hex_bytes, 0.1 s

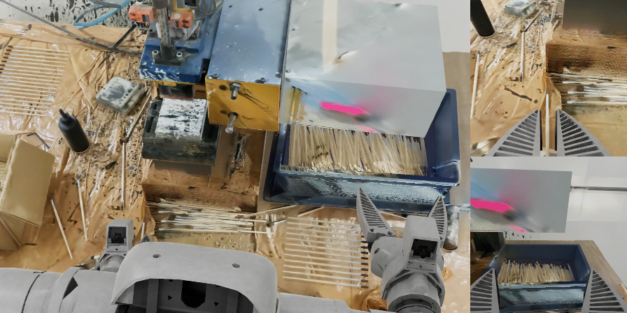R 274 837 506, 14 32 94, 99 -1 -14, 119. L -202 1104 566, 2 70 72, 100 -1 -2, 18. Camera 1147, 0 82 58, 100 0 0

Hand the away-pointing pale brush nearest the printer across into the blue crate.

8008008008008008000317F58078157FE7F680BD65
